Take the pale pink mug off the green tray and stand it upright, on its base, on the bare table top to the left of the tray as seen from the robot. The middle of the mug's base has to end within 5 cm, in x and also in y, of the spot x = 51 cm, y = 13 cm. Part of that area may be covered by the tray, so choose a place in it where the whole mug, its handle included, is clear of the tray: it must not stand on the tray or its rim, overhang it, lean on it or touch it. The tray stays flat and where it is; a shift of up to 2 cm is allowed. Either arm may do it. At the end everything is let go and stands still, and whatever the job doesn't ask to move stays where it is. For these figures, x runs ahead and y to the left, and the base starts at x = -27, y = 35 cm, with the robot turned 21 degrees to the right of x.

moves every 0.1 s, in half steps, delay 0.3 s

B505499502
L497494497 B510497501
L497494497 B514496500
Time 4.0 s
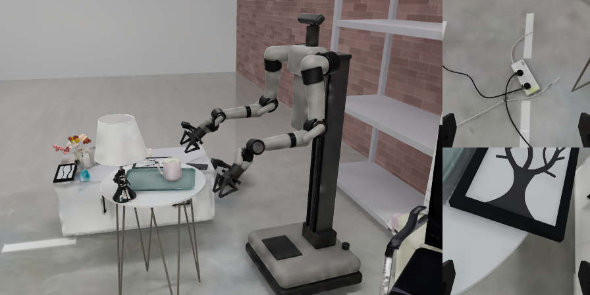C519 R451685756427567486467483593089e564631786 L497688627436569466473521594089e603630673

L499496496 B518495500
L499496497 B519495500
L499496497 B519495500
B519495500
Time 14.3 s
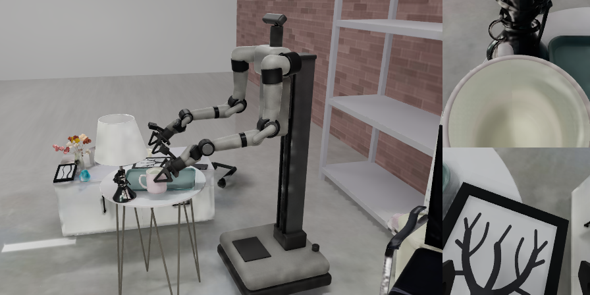C519 R409685753427567486467483593089e523631782 L430684655413550496494499600082e552631678

L496516501
L498510499
L500506500
L502506501
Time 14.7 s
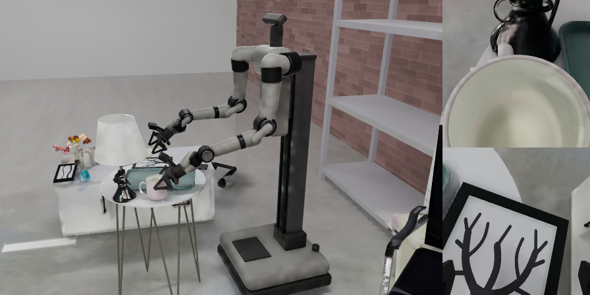C519 R409685753427567486467483593089e523631782 L430689654414550495494499600082e549629678

L502506501
L502508501
L502508501
L501504503
L502504501
L502504501
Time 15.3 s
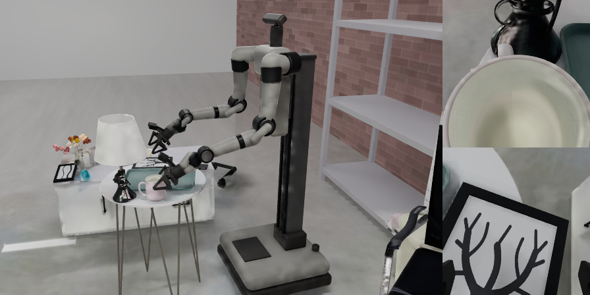C519 R409685753427567486467483593089e523631782 L429689653413550495494499600082e548629678

L502504501
L501504503
L502504501
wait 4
L502502501500500500514
L502502501500500500509
L502502501500500500508
hold
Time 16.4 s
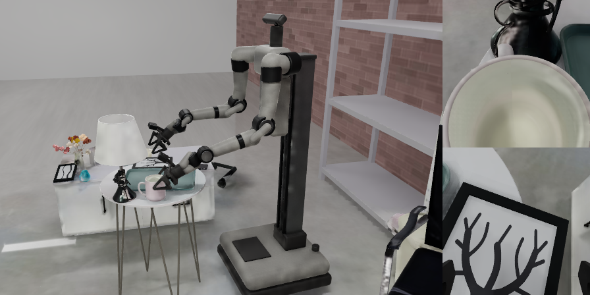C519 R409685753427567486467483593089e523631782 L429689654413550495494499600082e548629678

hold
hold
hold
L515490501
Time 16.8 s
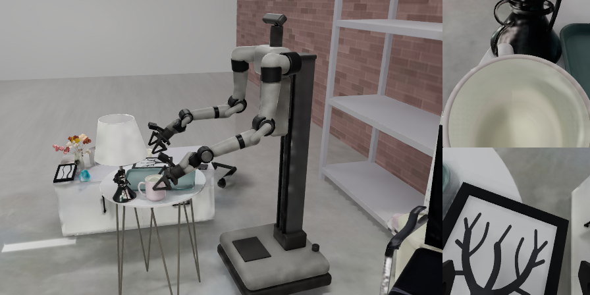C519 R409685753427567486467483593089e523631782 L429689654413550495494499600089e549630678

L528480503
L549472504
L565476503
L573472501
L575466502
L565464503
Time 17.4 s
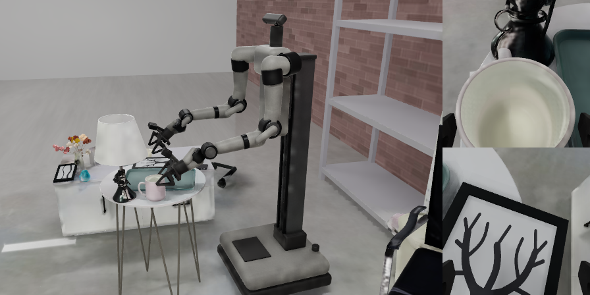C519 R409685753427567486467483593089e523631782 L436682654413548496494498600089e558633678

L554470501
L532488498
L515498494
L506504496
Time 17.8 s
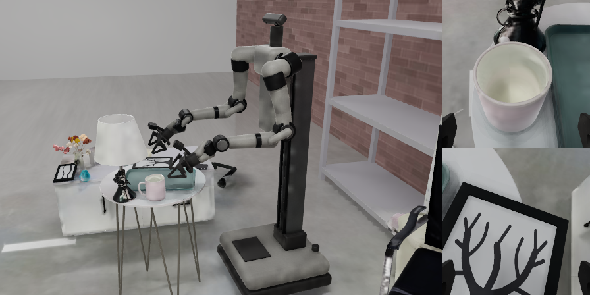C519 R409685753427567486467483593089e523631782 L448674656413549496495498600089e571635677

L504502495
L504502495
L504502495
L503502497
hold
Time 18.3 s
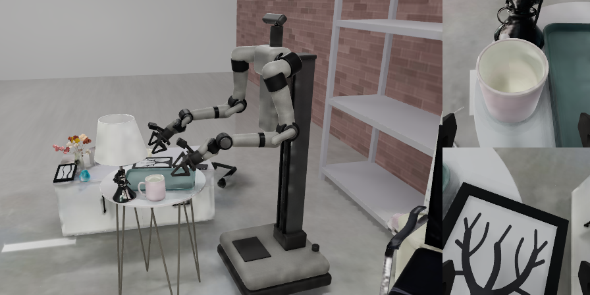C519 R409685753427567486467483593089e523631782 L449674656413549496494498600089e574635677

hold
hold
hold
hold
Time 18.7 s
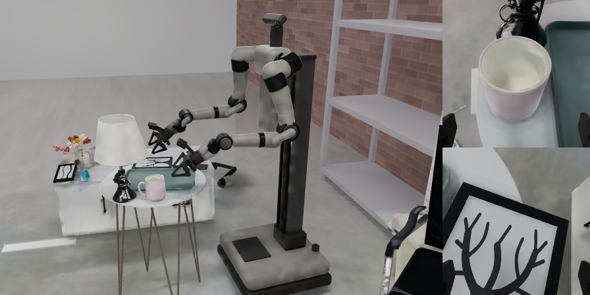C519 R409685753427567486467483593089e523631782 L449674655413549495494499600089e574635677

hold
hold
hold
hold
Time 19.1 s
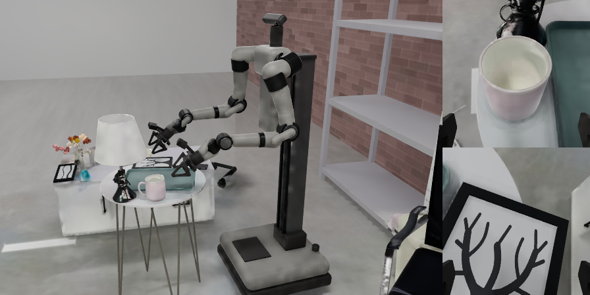C519 R409685753427567486467483593089e523631782 L449674655413550495494499600089e574635677

hold
hold
hold
hold
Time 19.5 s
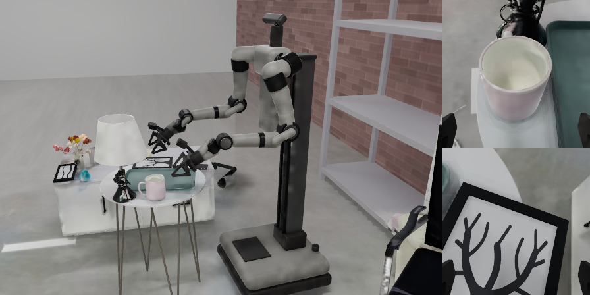C519 R409685753427567486467483593089e523631782 L449674655413550495494499600089e574635677

done
